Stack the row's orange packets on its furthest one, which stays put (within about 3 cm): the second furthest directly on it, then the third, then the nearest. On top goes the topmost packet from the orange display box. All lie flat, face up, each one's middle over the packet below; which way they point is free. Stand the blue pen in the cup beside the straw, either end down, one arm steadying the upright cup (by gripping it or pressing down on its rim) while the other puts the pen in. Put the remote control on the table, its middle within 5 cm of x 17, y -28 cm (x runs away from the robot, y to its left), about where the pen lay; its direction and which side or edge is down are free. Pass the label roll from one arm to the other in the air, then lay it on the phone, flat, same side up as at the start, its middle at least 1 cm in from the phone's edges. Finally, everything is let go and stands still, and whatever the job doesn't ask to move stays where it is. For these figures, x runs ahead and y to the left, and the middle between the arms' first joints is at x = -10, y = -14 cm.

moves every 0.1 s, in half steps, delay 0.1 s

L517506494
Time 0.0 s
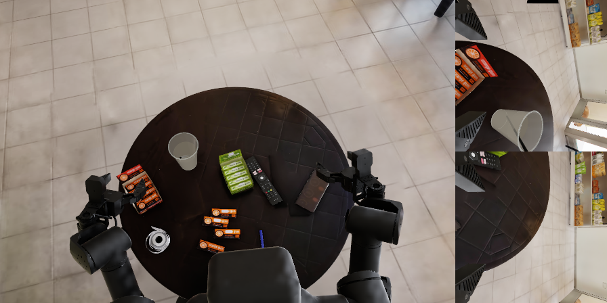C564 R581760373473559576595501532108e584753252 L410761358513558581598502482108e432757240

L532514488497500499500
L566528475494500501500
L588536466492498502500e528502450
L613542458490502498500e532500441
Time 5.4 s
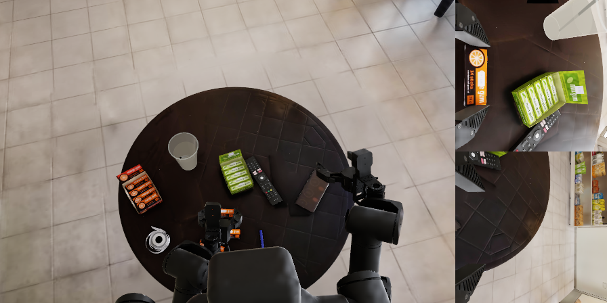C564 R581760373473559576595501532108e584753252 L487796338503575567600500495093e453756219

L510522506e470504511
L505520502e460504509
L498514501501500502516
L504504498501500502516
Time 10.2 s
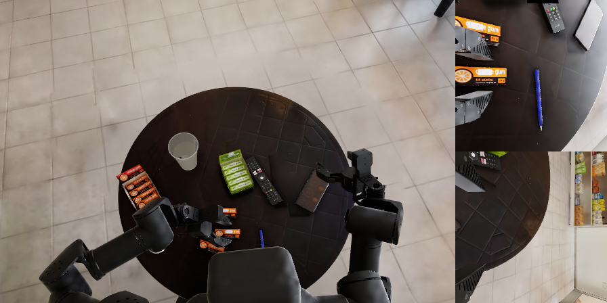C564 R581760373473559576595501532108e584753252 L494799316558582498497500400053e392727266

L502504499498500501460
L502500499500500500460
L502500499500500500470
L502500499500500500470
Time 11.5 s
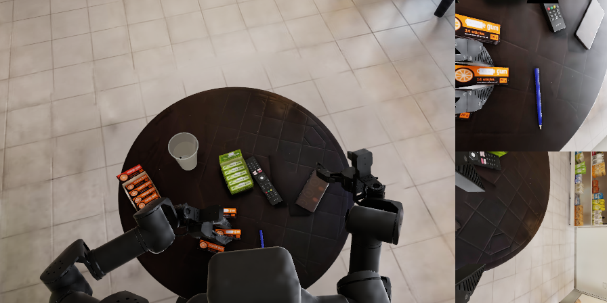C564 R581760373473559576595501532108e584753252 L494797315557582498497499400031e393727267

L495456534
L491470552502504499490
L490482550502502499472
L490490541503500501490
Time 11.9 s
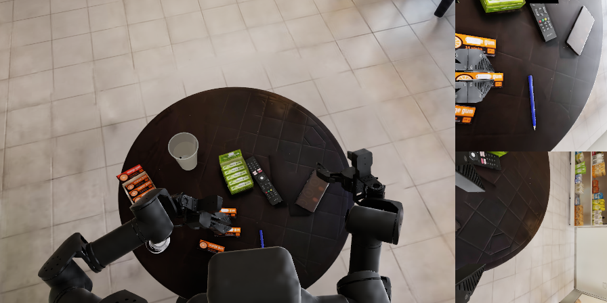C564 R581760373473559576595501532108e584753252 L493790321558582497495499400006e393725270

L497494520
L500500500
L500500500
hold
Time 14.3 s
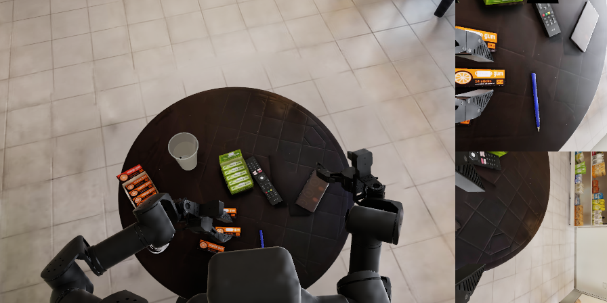C564 R581760373473559576595501532108e584753252 L494796318557582497495501400048e393727268

L500528496
L499518498498500501460
L499510498498500501460
L500504500500500500462
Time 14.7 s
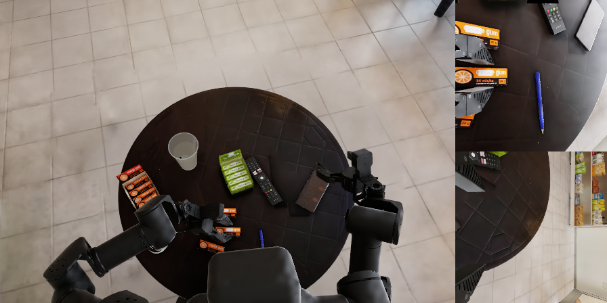C564 R581760373473559576595501532108e584753252 L494800318557582497495500400035e394728268

L500504500500500500471
L498504501500500500471
L497504499500500500471
L497504499
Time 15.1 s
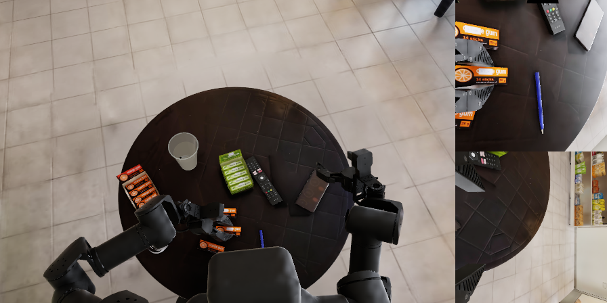C564 R581760373473559576595501532108e584753252 L494800318558582497495500400031e394728268

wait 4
L499482498
L499462498
L500442518
L500432538
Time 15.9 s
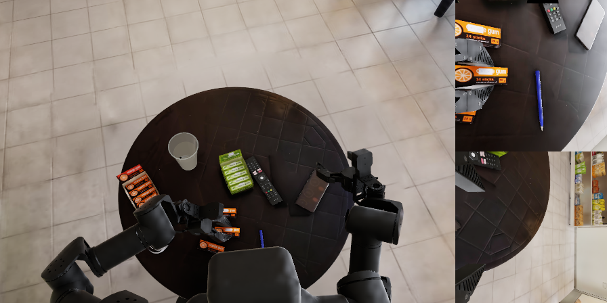C564 R581760373473559576595501532108e584753252 L493797317557582496495499400031e393727268

L496452549
L496470549
L498486530
L503488514
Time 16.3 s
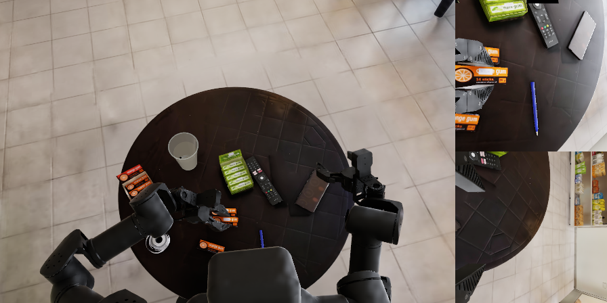C564 R581760373473559576595501532108e584753252 L492790325557582496495499400031e394725272

L506490504
L506490504
L506492504
L504492503
L504494503
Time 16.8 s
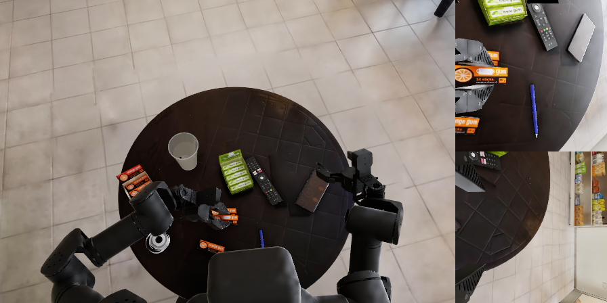C564 R581760373473559576595501532108e584753252 L492789326557582497495500400031e394725272

L503496501
hold
hold
L497502513
L494506523
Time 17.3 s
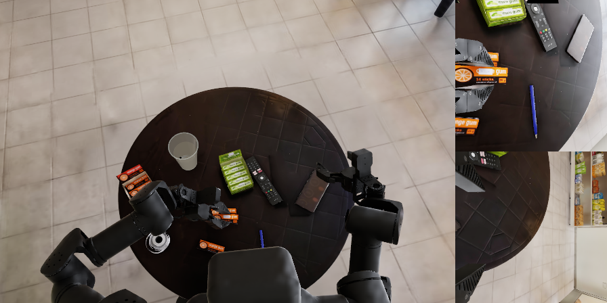C564 R581760373473559576595501532108e584753252 L492789326557582497494500400031e394725273

L488516538
L487520545
L490522530
L494522514
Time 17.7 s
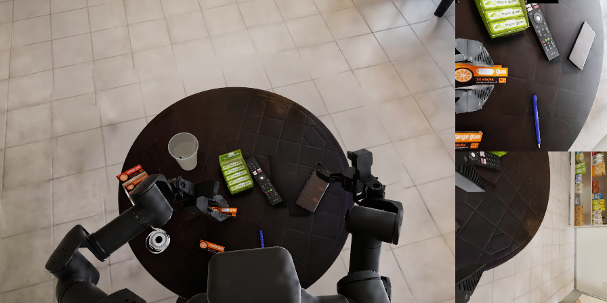C564 R581760373473559576595501532108e584753252 L491791333558582497494500400031e396725275

L497522504
L497522499
L498516496498498501519
L499510498498498501519
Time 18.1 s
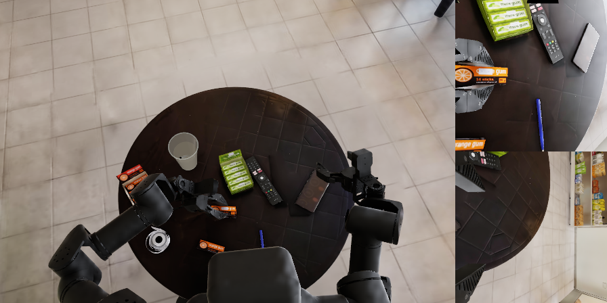C564 R581760373473559576595501532108e584753252 L490794335558582497495500400031e397726276

L500506500500500500516
L499504498500500500507
L499504498
L497504499
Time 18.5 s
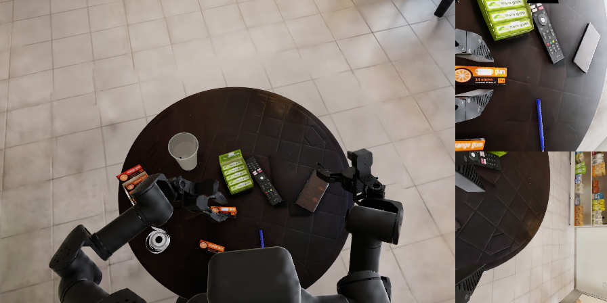C564 R581760373473559576595501532108e584753252 L490794335558582497495500400048e397726276

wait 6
L499484498
L499466498
L494458479500506500500
L484460461502512499500
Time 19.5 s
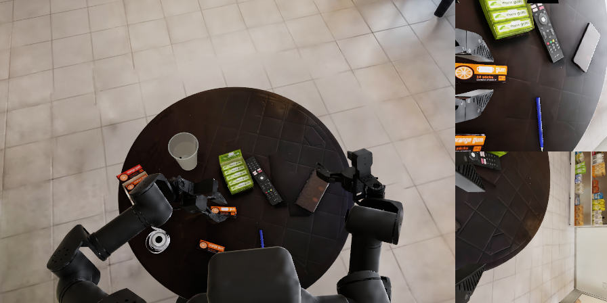C564 R581760373473559576595501532108e584753252 L489792333557582496495499400048e396725275

L467480427502518499500
L459492402502524499500
L457504394498524501500
L461504398498524501500
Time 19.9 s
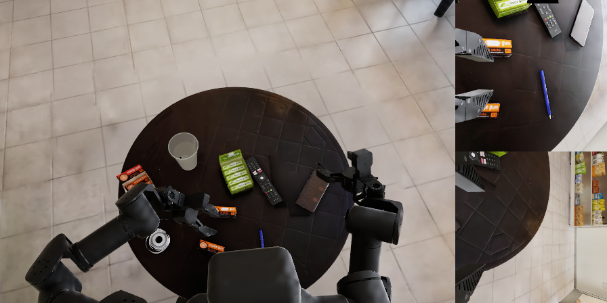C564 R581760373473559576595501532108e584753252 L482788318556582490481501402048e387719267

L471502425498518501500
L481500449499512498500
L493498474499506498500e494500483
L498500492e501506493
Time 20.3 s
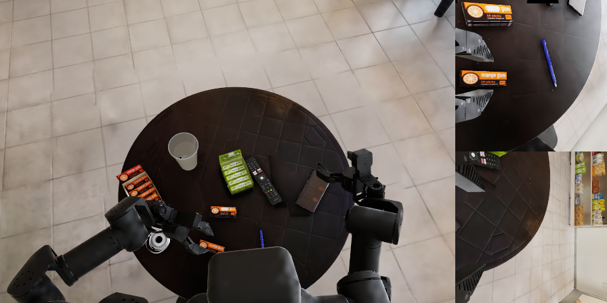C564 R581760373473559576595501532108e584753252 L476789305555582483471500404048e382715260

L504496500
L503496501
hold
hold
hold
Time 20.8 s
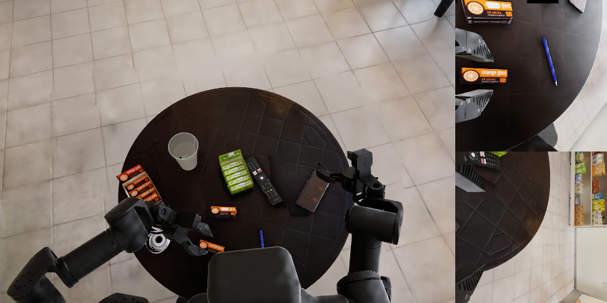C564 R581760373473559576595501532108e584753252 L476789304555582483471499404048e382715259

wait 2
L505512497
L512522496
L516536492
L516544492
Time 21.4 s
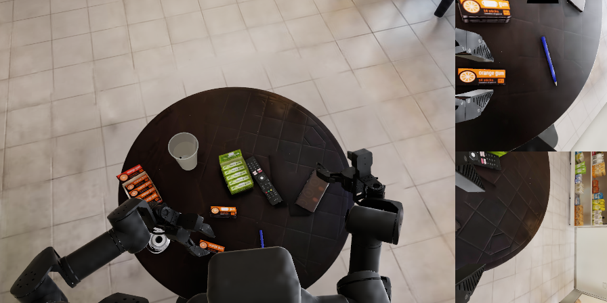C564 R581760373473559576595501532108e584753252 L478791304555582483470500405048e383717259

L511538490
L504530494
L499526498
L499524498
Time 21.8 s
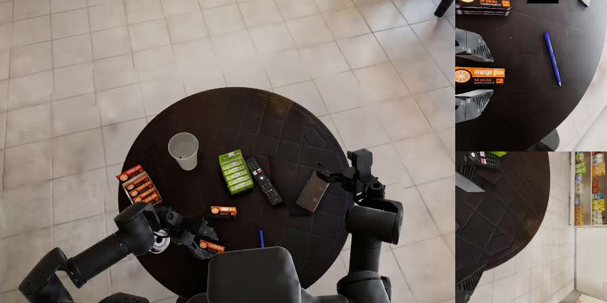C564 R581760373473559576595501532108e584753252 L480798303555582483470500405048e385720260

L499514498500500500460
L499506498500500500460
L500504500500500500462
L500504500500500500471
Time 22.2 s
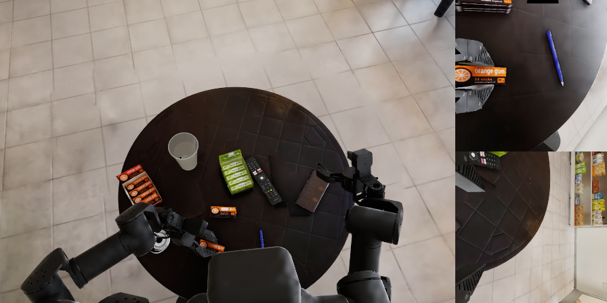C564 R581760373473559576595501532108e584753252 L480799303555582483470500405031e385721260

L497504499500500500471
L497504499500500500471
L497504499
L497504499
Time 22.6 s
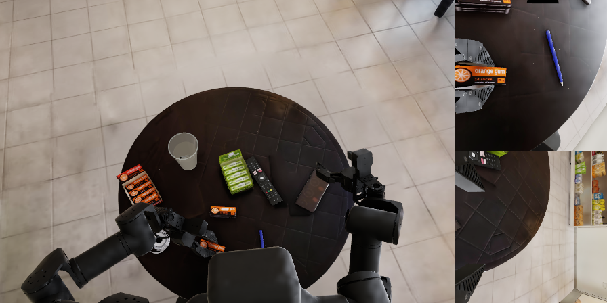C564 R581760373473559576595501532108e584753252 L480799303555581483469500405031e385721260

L497504499
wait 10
L497486499
L497470499
L502446504
L506430508
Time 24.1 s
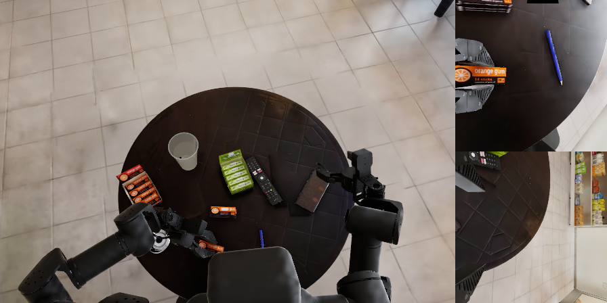C564 R581760373473559576595501532108e584753252 L479797302555582482470499405031e385720260

L514444536502490499490
L520464557502480499490
L530476577502474499490
L534482588502470499490
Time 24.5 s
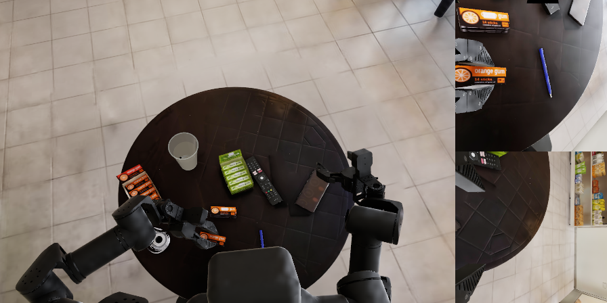C564 R581760373473559576595501532108e584753252 L482788310556582488480499402031e385719262

L526486572502476499490
L517488550502484499490e522522513
L510492524502494499490e513516504
L505494506
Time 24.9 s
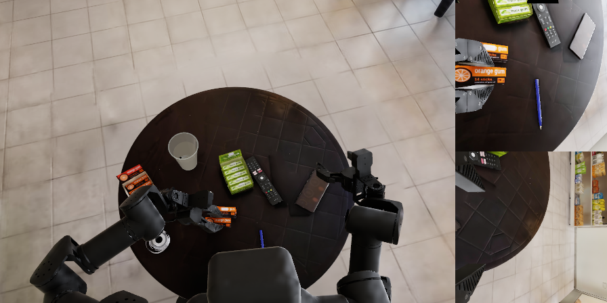C564 R581760373473559576595501532108e584753252 L487786323557582497495500400031e390723267

L501496502
L503494501
L503494501
L501494502
L503496501
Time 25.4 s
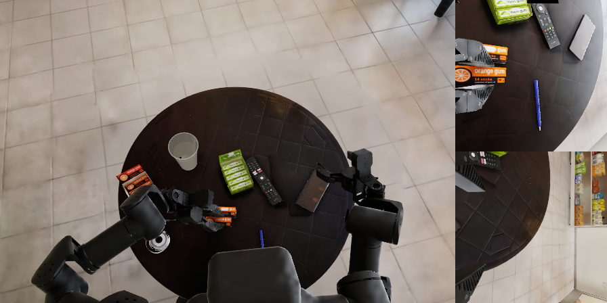C564 R581760373473559576595501532108e584753252 L487786323557582497495500400031e391724267

hold
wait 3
L505504513
L510508529
L513514547
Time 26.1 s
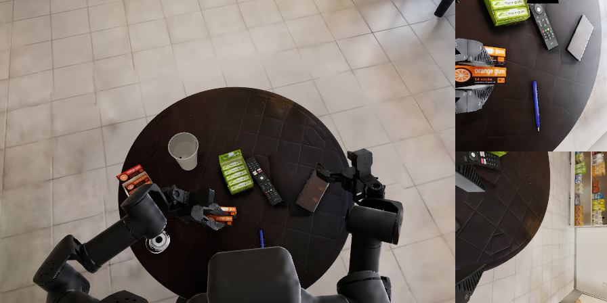C564 R581760373473559576595501532108e584753252 L488786325558582497495500400031e392725269

L517518559
L511520544
L505520522
L499522507
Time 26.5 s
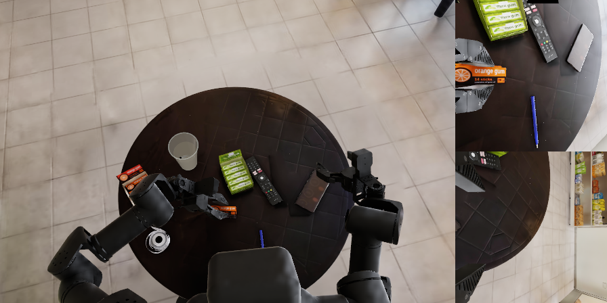C564 R581760373473559576595501532108e584753252 L491789334558582497495500400031e397727274

L499522503
L498516501500498500519
L499508498500498500519
L499504498500498500516
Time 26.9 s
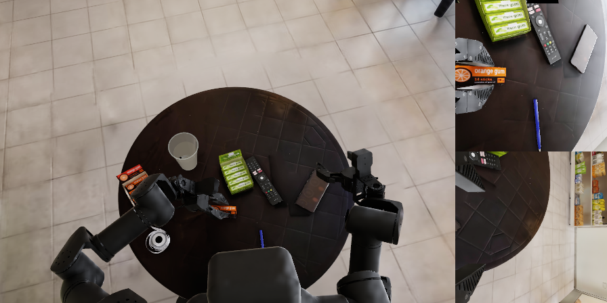C564 R581760373473559576595501532108e584753252 L491792335558582497495500400037e398728275

L499502498500500500507
hold
hold
hold
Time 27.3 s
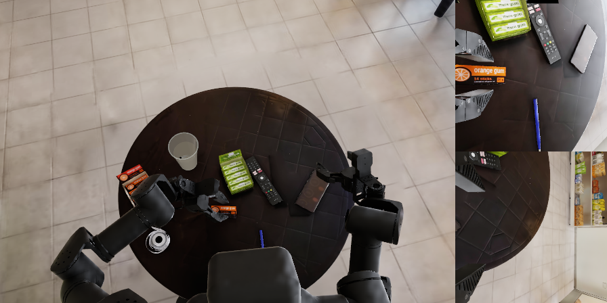C564 R581760373473559576595501532108e584753252 L491792335558582498496500400048e398728274

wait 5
L500482500
L500464500
L479454506501494502500
L456454511501488502500
L419468517502480504500
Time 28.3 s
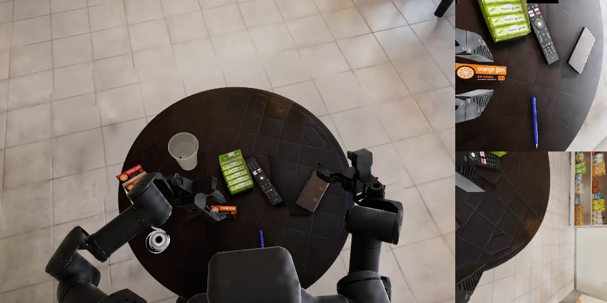C564 R581760373473559576595501532108e584753252 L488786334557582498498499400048e395725273

L395484518502474504500
L379494517500470504500
L379492517500472504500
L377492518500472504500e464468442
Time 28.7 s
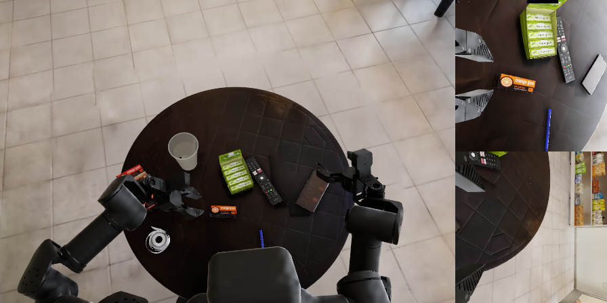C564 R581760373473559576595501532108e584753252 L466783337554584508517499401048e385718263

L375492519500470504500e467468445
L374494517500468504500
L372494518500470504500
L380496516500472504500
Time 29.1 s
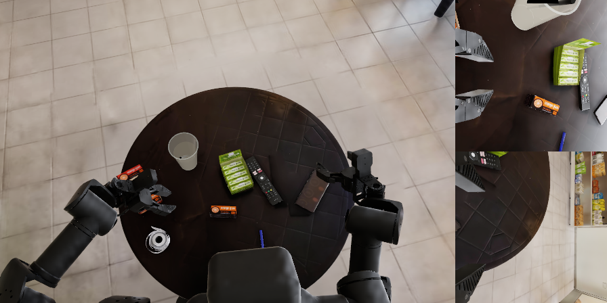C564 R581760373473559576595501532108e584753252 L440781341549585519537499407048e378710253

L386496518501472506500
L419498512500482504500
L444498509499488503500
L475498504500494500500
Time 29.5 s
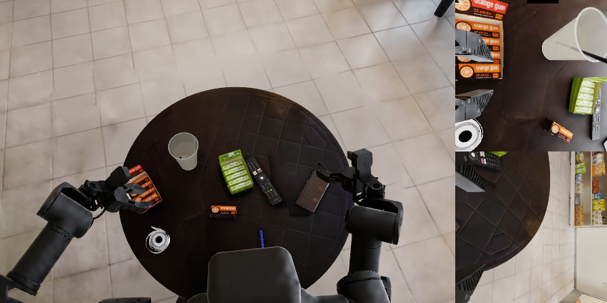C564 R581760373473559576595501532108e584753252 L421781343543587526552500414048e375702248

L490498503
hold
hold
hold
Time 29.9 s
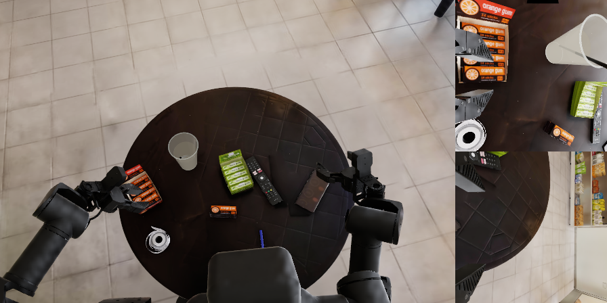C564 R581760373473559576595501532108e584753252 L419780343543587526553500415048e375702248

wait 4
L504514503
L507526505
L511544508498498501500
L511554508
L509544504
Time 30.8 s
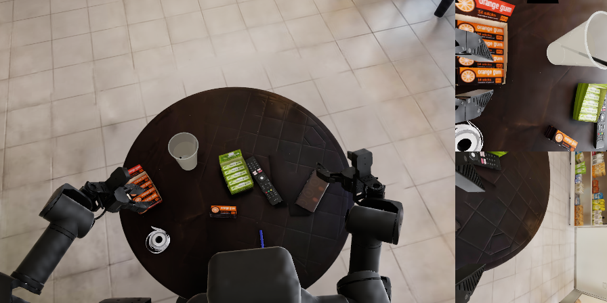C564 R581760373473559576595501532108e584753252 L420786345542587527554501416048e376706249

L503530501
L498524501
L500524500
L501516497499498498460
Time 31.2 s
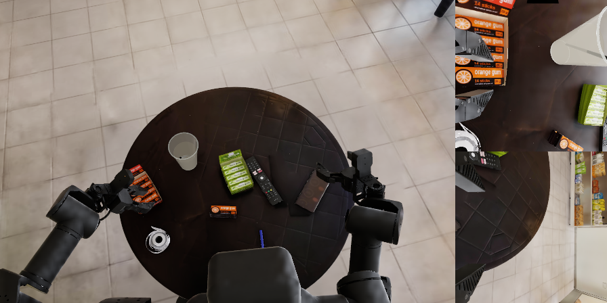C564 R581760373473559576595501532108e584753252 L421792346542587527554500416048e377710250

L501508497499498498460
L499504498500500500462
L497502499500500500468
L497502499498500501468
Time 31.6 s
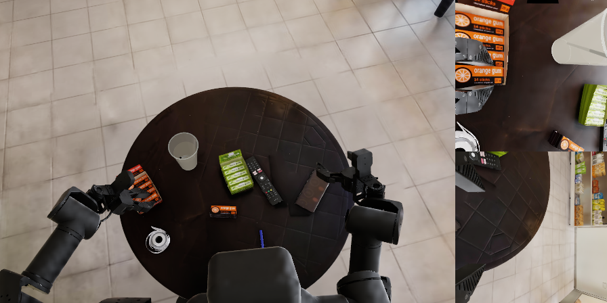C564 R581760373473559576595501532108e584753252 L421793346543586527554500416033e378710250

L497502499498500501468
hold
hold
hold
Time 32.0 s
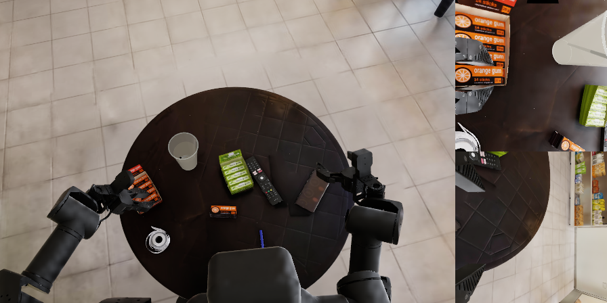C564 R581760373473559576595501532108e584753252 L421793346542586527554500416033e378710250

hold
L500484500
L500464500
L518450500503504501490
L536446500503510501490
L577464492502522499490
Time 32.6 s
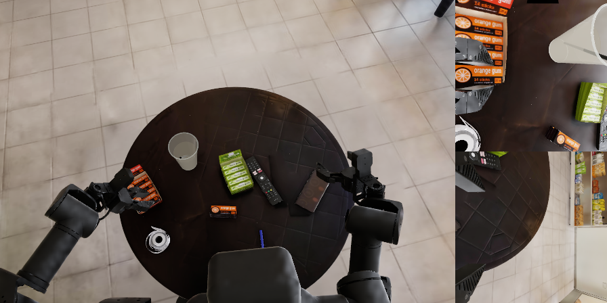C564 R581760373473559576595501532108e584753252 L423788345542587525553499415033e377709251

L605482489502532499490
L629492481501538497490
L630490483502538499490
L633488483502538499490
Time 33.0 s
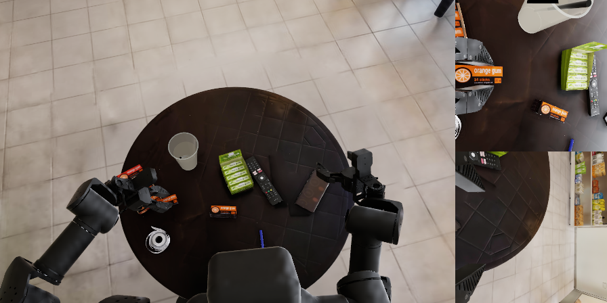C564 R581760373473559576595501532108e584753252 L443785342547587515532499405033e381714257

L633488483501538497490e549550556
L624490484502536499490e551546555
L617490483502534499490
L584492488502526499490
